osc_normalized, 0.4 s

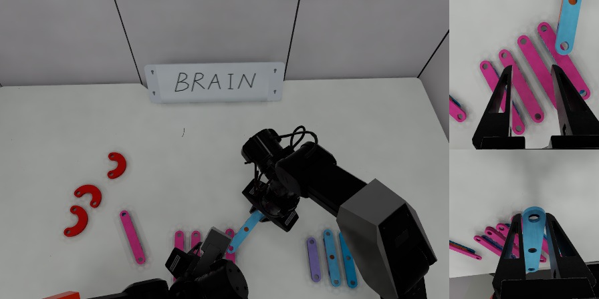R 307 -73 71, 6 27 -96, -63 -74 -25, 20. L 216 35 102, 67 -21 -71, -47 -86 -19, 36. Camera 40 -4 847, 48 0 -87, -2 -100 -1

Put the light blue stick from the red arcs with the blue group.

[-0.175, -0.312, -0.074, -0.244, 0.088, 0.712, 0.83, 0.105, 0.419, -0.073, -0.107, 0.203, 0.663, 0.29]
